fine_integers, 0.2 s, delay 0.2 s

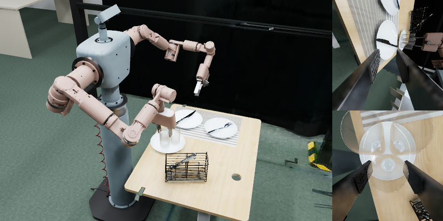R 346 -47 107, 4 25 -97, 99 -16 0, 61. L 402 403 118, -6 -83 -55, -5 -55 83, 30. Camera 784 -1241 1123, -28 78 -56, 94 34 0
34593,-4698,10704,-22572,-19148,-2894,6094,40242,40322,11776,21519,-906,-336,2989

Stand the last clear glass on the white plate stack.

34573,-4641,10134,-22569,-19153,-2898,8200,40259,40312,11797,21518,-911,-326,3050
